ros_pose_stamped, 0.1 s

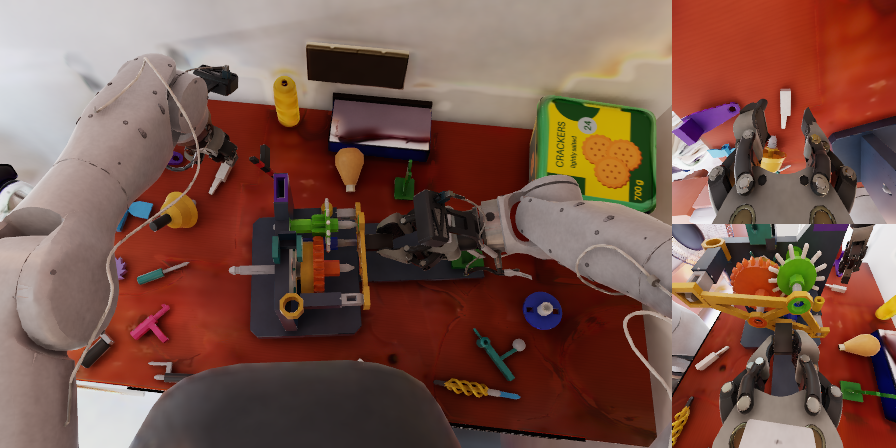R 422 -95 130, -3 94 -34, 100 3 0, 25. L 614 183 56, 19 -8 -98, -33 -94 1, 44. Camera 167 -24 852, 37 0 -93, 0 -100 0
right_pose: {position: {x: 0.4220, y: -0.0950, z: 0.1300}, orientation: {x: -0.570, y: -0.588, z: -0.400, w: 0.411}}
right_gripper: {position: 0.0254}
left_pose: {position: {x: 0.6136, y: 0.1831, z: 0.0563}, orientation: {x: 0.981, y: -0.166, z: 0.102, w: 0.024}}
left_gripper: {position: 0.0439}

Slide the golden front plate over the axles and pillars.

right_pose: {position: {x: 0.4208, y: -0.0860, z: 0.1300}, orientation: {x: -0.569, y: -0.589, z: -0.399, w: 0.411}}
right_gripper: {position: 0.0000}
left_gripper: {position: 0.0435}
